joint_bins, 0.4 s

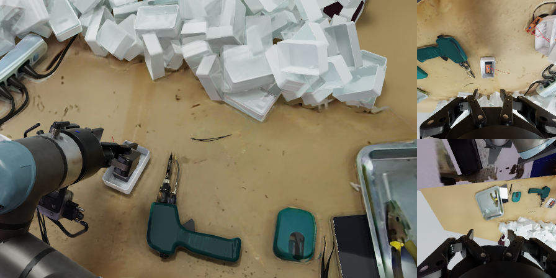R joints 46 -126 111 -95 -71 -42, 375 -312 403, 46 1 -89, -1 100 1, 88. L joints 72 -100 150 -178 -87 -4, 444 265 129, 59 -13 -79, 21 98 0, 61. Camera 106 26 897, 44 10 -89, 23 -97 0

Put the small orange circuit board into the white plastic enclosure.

128 128 128 128 128 128 255 128 128 128 128 128 128 175
